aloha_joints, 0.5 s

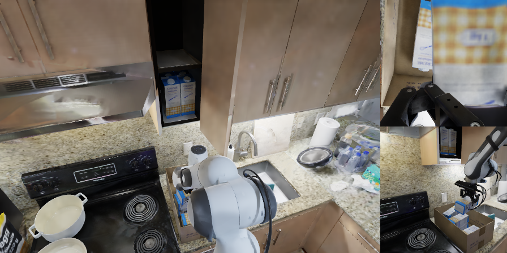R joints 2 -8 -3 -146 0 148 73, 487 -5 249, 15 0 -99, 95 29 14, 67. Camera -253 157 1198, 81 -15 -57, -18 -98 -1
[0.041, -0.132, -0.055, -2.548, -0.001, 2.591, 1.274, 0.78]

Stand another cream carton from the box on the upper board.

[0.086, -0.475, -0.020, -2.552, -0.067, 2.492, 1.120, 0.32]
